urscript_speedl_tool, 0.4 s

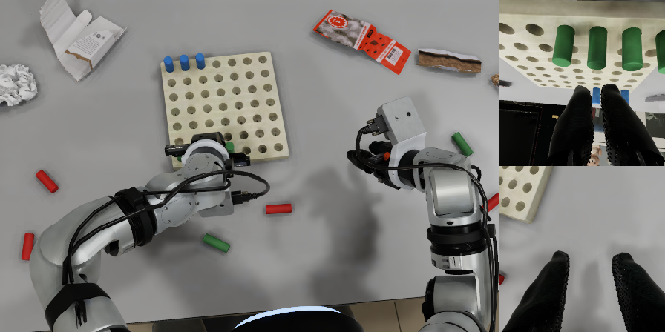R 171 903 346, -47 73 50, 87 26 43, 30. L -55 898 364, 2 76 65, -99 10 -8, 7. Camera 963, 0 94 34, 100 0 0

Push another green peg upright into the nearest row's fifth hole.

speedl(in_tool([-0.061, 0.054, -0.058, -0.59, 0.10, 0.39]), a=5) # right
rq_move(157) # right
speedl(in_tool([-0.031, 0.080, 0.033, 0.15, -0.10, -0.73]), a=5) # left
rq_move(255) # left
